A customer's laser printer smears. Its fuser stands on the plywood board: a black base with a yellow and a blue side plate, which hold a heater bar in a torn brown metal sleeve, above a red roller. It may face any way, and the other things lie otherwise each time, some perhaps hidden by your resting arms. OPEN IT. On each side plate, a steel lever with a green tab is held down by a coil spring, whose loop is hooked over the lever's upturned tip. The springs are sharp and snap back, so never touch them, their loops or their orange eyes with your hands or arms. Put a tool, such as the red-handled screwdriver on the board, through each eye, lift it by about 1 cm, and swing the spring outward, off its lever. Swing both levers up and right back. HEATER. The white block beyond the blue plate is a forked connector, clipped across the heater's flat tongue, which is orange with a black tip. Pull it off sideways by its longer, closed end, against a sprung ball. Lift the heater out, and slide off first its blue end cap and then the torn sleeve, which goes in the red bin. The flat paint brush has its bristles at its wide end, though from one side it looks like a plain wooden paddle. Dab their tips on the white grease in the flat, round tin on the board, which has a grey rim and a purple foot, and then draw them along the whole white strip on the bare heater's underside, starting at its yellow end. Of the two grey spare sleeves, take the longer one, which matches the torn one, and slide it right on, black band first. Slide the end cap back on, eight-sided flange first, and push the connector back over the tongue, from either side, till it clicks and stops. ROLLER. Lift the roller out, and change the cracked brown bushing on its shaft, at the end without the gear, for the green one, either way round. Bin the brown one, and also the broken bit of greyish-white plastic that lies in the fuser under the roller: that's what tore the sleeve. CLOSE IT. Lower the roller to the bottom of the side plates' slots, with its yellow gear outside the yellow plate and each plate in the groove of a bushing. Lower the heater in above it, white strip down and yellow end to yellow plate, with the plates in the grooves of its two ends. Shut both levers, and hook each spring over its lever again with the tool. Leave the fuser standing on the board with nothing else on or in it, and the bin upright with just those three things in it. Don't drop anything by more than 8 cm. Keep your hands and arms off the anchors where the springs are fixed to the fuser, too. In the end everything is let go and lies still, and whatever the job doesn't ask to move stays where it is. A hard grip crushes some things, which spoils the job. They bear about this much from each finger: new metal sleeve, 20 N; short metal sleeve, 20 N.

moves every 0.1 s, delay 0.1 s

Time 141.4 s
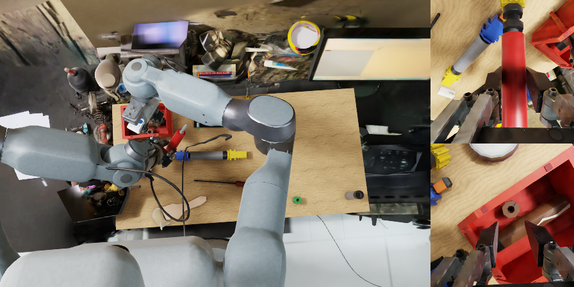C581 R445810315492598481409501542033e530711294 L465796296526592529430497572026e365684286

R509455506503500500500e516461511
R521459508504498497500
R542473508504497495500
R555483511506496494500
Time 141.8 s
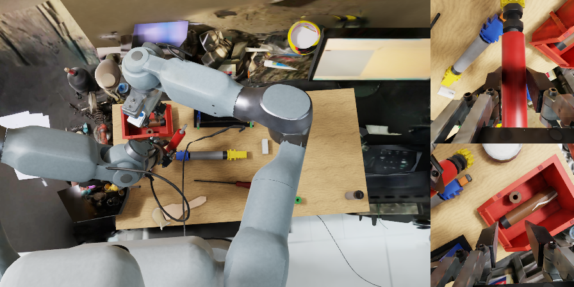C581 R453794318495599486409501541033e539699295 L465796296526592529430497572026e365684286

R566494512506496493500e538467493
R566499510505496494500e536467491
R570505512505497493500
R568509511504497494500
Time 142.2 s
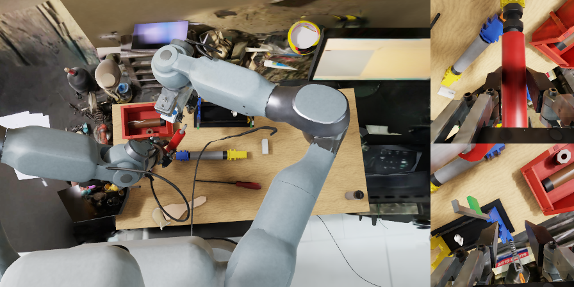C581 R477793324504600493407506537033e552690292 L465796296526592529430497572026e365684286

R563516509504497494500
R563520510505497493500
R547528505504498494500e514497491
R534534501502499496500e505502496
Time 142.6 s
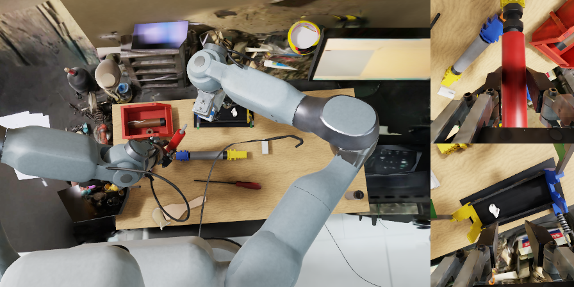C581 R505801329513599501407512534033e563688285 L465796296526592529430497572026e365684286

R519526500
R510518499
R504509500
R502504499
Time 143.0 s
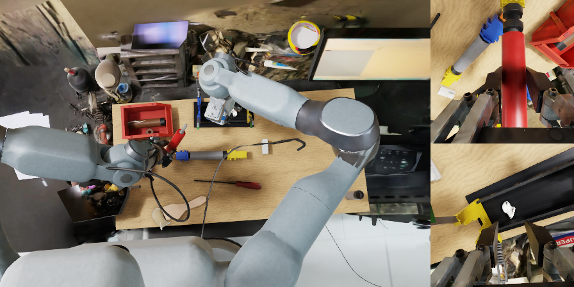C581 R510809329515599502407514533033e564689285 L465796296526592529430497572026e365684286

hold
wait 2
R501510498500498501500
R502519498500496503500
R505527496499497503500
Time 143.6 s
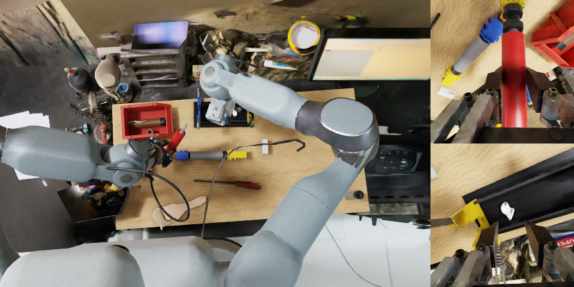C581 R510812329513599503406512531033e564690285 L465796296526592529430497572026e365684286

R508531497499499502500
R506524498
R504515499
R501506501501500500494
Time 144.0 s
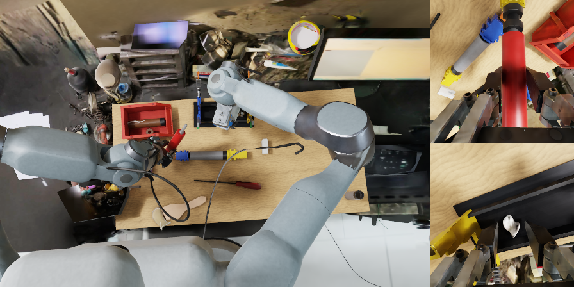C581 R511822328511599502405510529033e563695284 L465796296526592529430497572026e365684286

R501502500500500500494
R500501499500500500488
R501500499500500500488
R500500499500500500488
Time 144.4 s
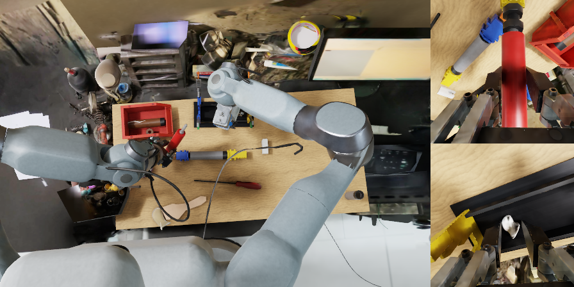C581 R512823328511599503405510529021e563695284 L465796296526592529430497572026e365684286

R500500499500500500489
R500500499500500500490
R500500499500500500494
R501500500500500500494
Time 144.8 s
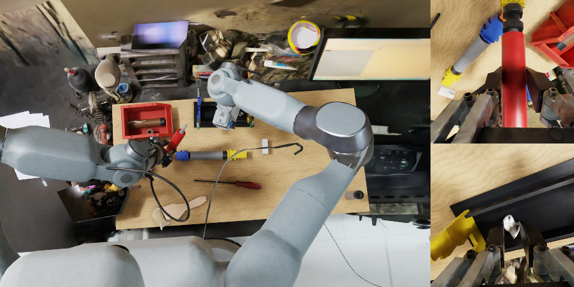C581 R511823328511599503405509529019e563695284 L465796296526592529430497572026e365684286

R501500500500500500494
R501500500500500500504
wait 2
R499492500
R498483499
R495468501
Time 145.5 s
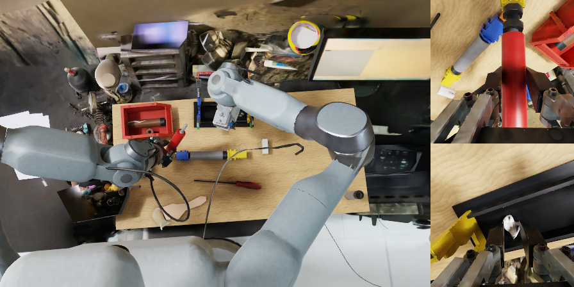C581 R512820327511599502405510529019e564693283 L465796296526592529430497572026e365684286

R492458502
R485452503501499501500
R481450501500498501500
R461456500500493502500
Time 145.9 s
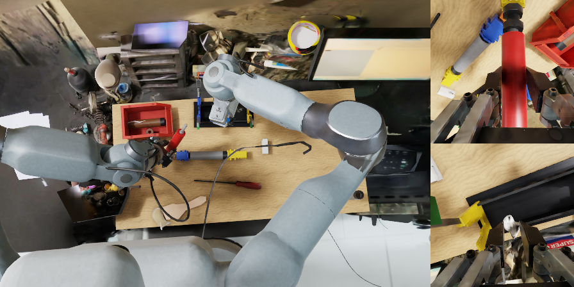C581 R507802327511599501404510528019e564687284 L465796296526592529430497572026e365684286

R444464501500489503500
R429476498499488504500
R428483499499489503500
R427491499499489503500
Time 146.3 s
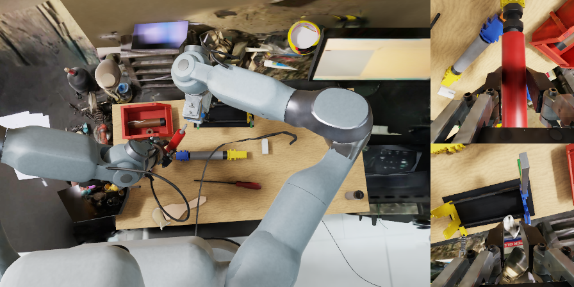C581 R485793326507600502401507514019e556684290 L465796296526592529430497572026e365684286

R427495501500489503500
R433505500499489503500
R437513499499489503500
R457526500499493502500
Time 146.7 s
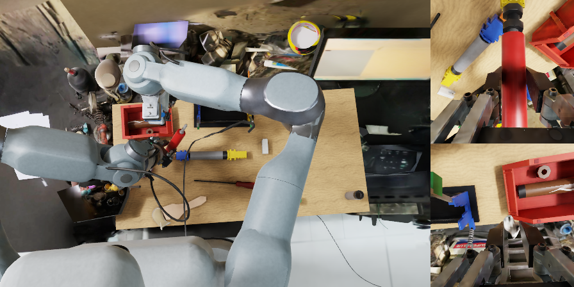C581 R453794325502600501400502495019e534688299 L465796296526592529430497572026e365684286

R474535501500495501500e472519503
R493541502
R499541499
R502536500
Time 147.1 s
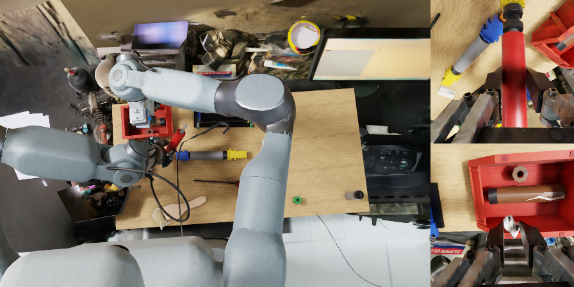C581 R446809326500600502400501490019e524696300 L465796296526592529430497572026e365684286

R501532499
R500522500e498520495
R501514500e501517495
R499505500499501501514
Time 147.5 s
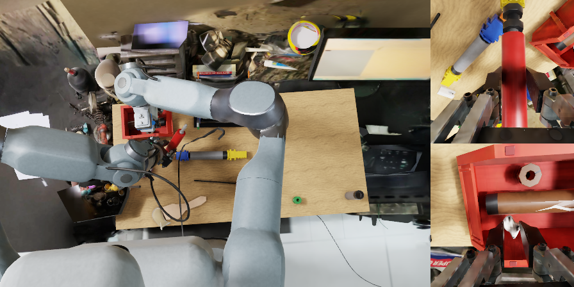C581 R447818325501600501401501490019e522702299 L465796296526592529430497572026e365684286

R499500501500501501511
R499499501500501500507
hold
hold
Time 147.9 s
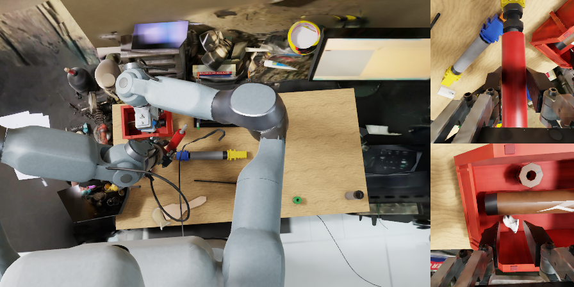C581 R447819326501600501400501491029e523703298 L465796296526592529430497572026e365684286

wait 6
R500491500
R500482501
R499466503501499501500
R500455503
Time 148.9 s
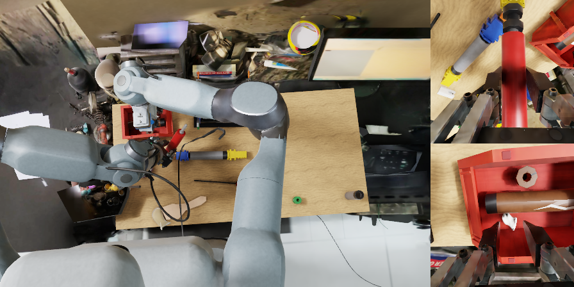C581 R447812325501600500400501491029e525700299 L465796296526592529430497572026e365684286

R510450505501506501500
R520450508501513501500e531476499
R541455506501523501500
R553460500501531501500
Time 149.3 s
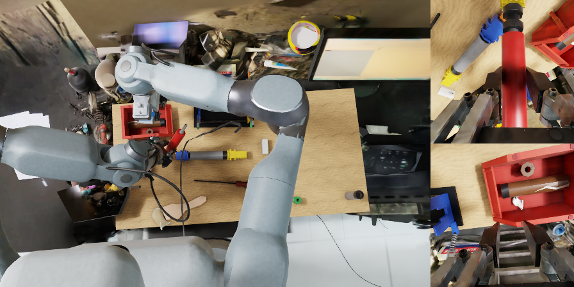C581 R456792328500600501401500512029e538691297 L465796296526592529430497572026e365684286

R563470490500530500506
R562476483500527501506e559476473
R563484475500525500507e558477466
R564489472501524499500
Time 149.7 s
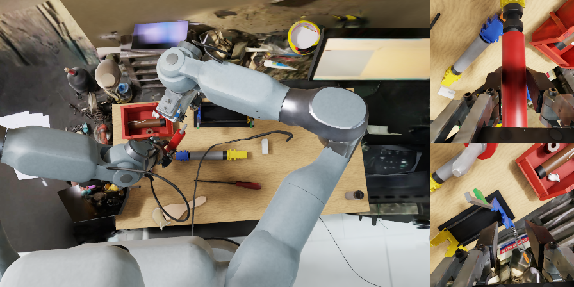C581 R483782323501600501416500554035e562684285 L465796296526592529430497572026e365684286

R562496465500522500500
R560499463500521501500
R558503459499520501500
R557506456499520500500
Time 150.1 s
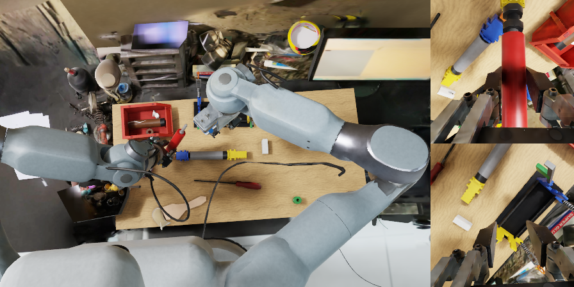C581 R509782309501600501438499578037e583680264 L465796296526592529430497572026e365684286

R555509454500520500505
R554511453500519500505
R552514450499520500505
R550516450499521500500
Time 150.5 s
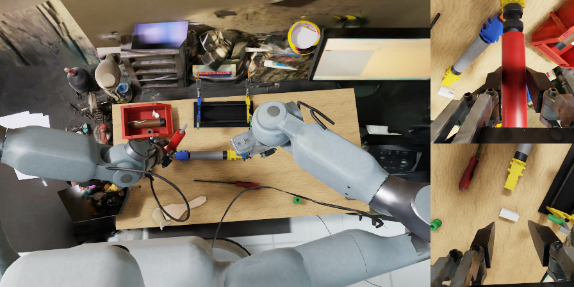C581 R533786291501600501465499594042e596678235 L465796296526592529430497572026e365684286

R547520448499521500500
R545523447499522501500
R542528447499522501500
R540531448499521500500
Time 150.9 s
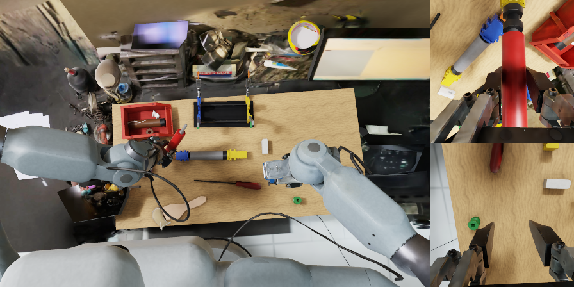C581 R552795271500600501496499600043e598672210 L465796296526592529430497572026e365684286

R531533456499517499500
R524533465499512499500e498487497
R513526479499506500500e501492509
R508519488
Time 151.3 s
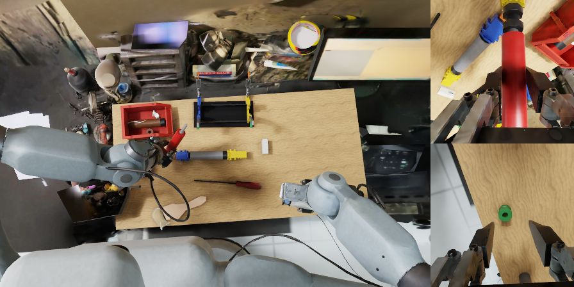C581 R562808257501600500515500599043e597668203 L465796296526592529430497572026e365684286

R502509497
R501503497
hold
hold
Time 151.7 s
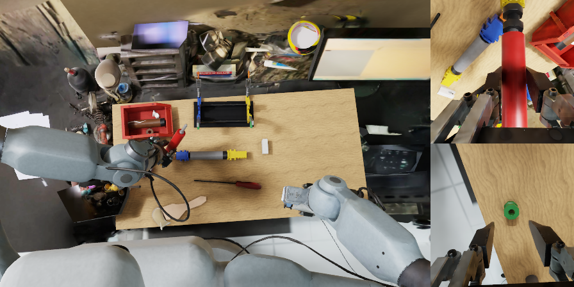C581 R562810256501600500515500599043e598669206 L465796296526592529430497572026e365684286

R499507500
R499513501
R500522501
R501528500500499499500
R502526498
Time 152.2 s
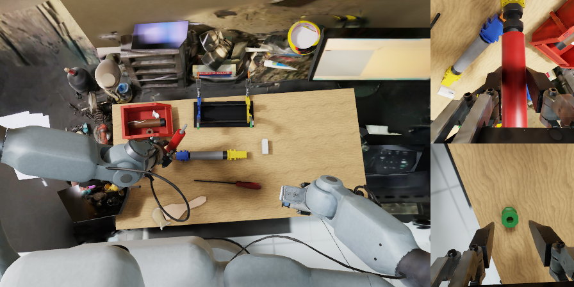C581 R561818257501600501514499599043e598671212 L465796296526592529430497572026e365684286

R502522497
R502515499
R502509499
R501504499500500500460
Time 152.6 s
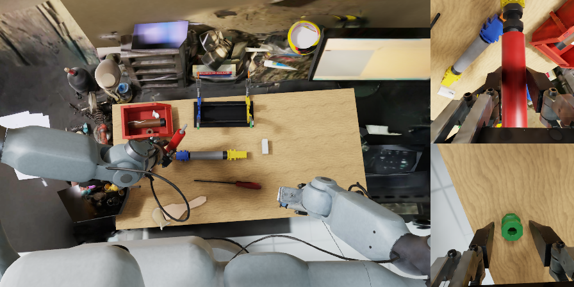C581 R562824257501600500514499599043e599674219 L465796296526592529430497572026e365684286

R500501499500500500460
R500500499500500500470
R500500500500500500479
R500500500500500500479
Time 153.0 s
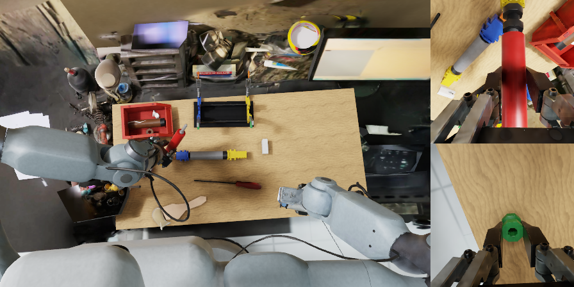C581 R562825257501600500514500599022e599674218 L465796296526592529430497572026e365684286

R500500500500500500479
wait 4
R500491500
R500482500
R495465505500498501490
R490453509499496502490
R476446524498491506490
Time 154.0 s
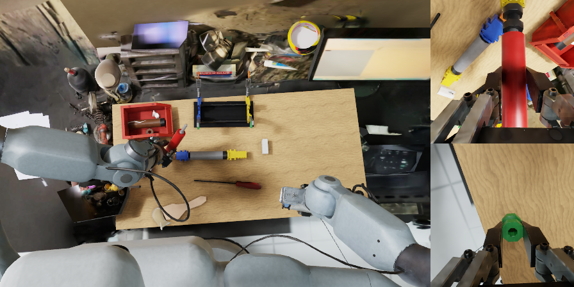C581 R562815256501600498512502599022e598671212 L465796296526592529430497572026e365684286

R464445535496486509490
R459448544496484509490e502508521
R457452546496483509490
R456456545497484509490
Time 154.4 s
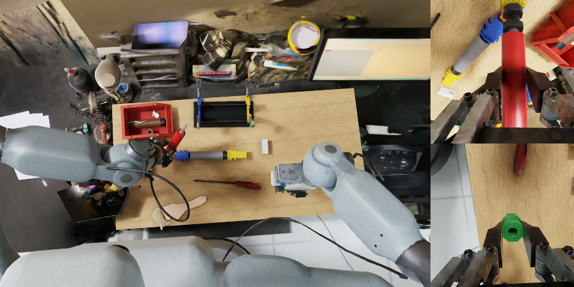C581 R544791270489598486488512599022e598673215 L465796296526592529430497572026e365684286

R457458547498487509490
R455459547498487509490
R455460547498487509490
R454461547499488509490
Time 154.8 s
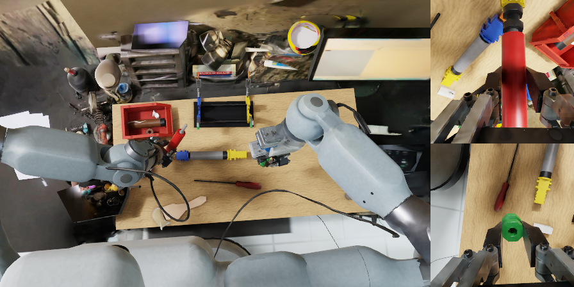C581 R525774287478595478466514593022e596679235 L465796296526592529430497572026e365684286

R455462547499488509490
R453463546499487511490
R452464547499487512490
R452469544499487513490
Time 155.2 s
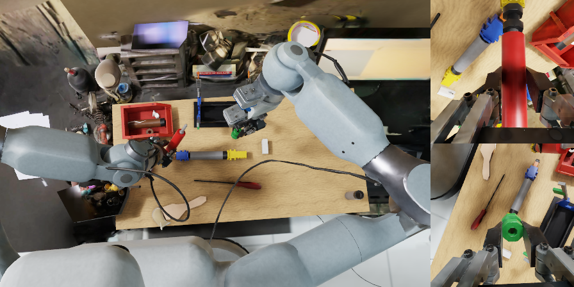C581 R507761302470591470449511585022e588682256 L465796296526592529430497572026e365684286

R453473540499486514490
R461488527499488511490e469483540
R468501519500492508490e474491529
R478514504499496504490
